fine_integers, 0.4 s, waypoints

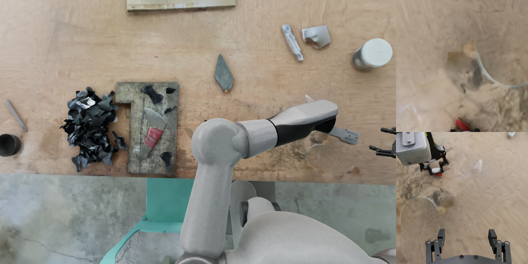R 299 -402 134, 39 58 -72, 82 -57 -3, 69. L 343 -166 14, -6 -20 -98, -95 33 -1, 30. Camera 301 192 855, 4 8 -100, -1 -100 -8
29873,-40195,13403,-23214,-11912,-9266,6940,34341,-16626,1405,17224,-24170,1901,3021

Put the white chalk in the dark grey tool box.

29880,-40195,13395,-23217,-11897,-9305,6940,34314,-16452,1877,17247,-24093,1838,0
